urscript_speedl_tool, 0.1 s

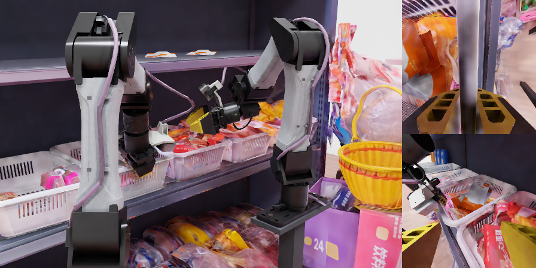R -26 242 1073, -96 23 -16, -17 2 99, 80. L -158 336 939, -6 92 39, 64 33 -69, 13. Camera 412, 0 25 97, 100 0 0

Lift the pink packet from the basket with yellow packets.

speedl(in_tool([0.000, 0.000, 0.000, 0.00, 0.00, 0.00]), a=5) # right
rq_move(39) # right
speedl(in_tool([-0.004, -0.001, 0.000, 0.03, 0.01, 0.03]), a=5) # left
rq_move(231) # left
